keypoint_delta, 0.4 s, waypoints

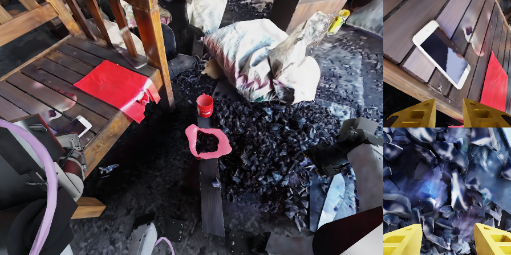R 421 581 142, 19 98 7, 33 1 -94, 42. L -315 298 116, -66 53 54, 3 -69 72, 20. Camera 700, -6 88 47, 100 7 0

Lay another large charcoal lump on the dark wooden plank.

R511496500504500502500499491 L500500500
